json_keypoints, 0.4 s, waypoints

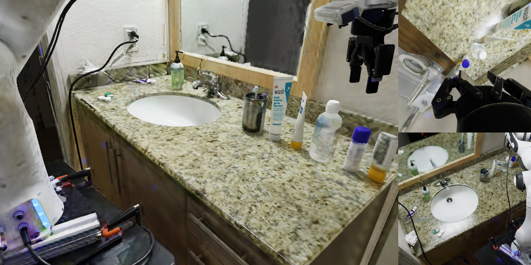R 616 -451 213, 9 -9 -99, 77 63 1, 78. Camera -89 -585 377, 67 60 -43, 68 -74 2
{"arm": {"points": [604.4, -440.1, 331.6, 577.9, -482.2, 212.0, 653.6, -420.4, 213.3]}}

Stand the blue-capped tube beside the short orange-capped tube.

{"arm": {"points": [568.4, -386.2, 381.0, 558.1, -444.2, 263.5, 618.0, -355.2, 263.3]}}
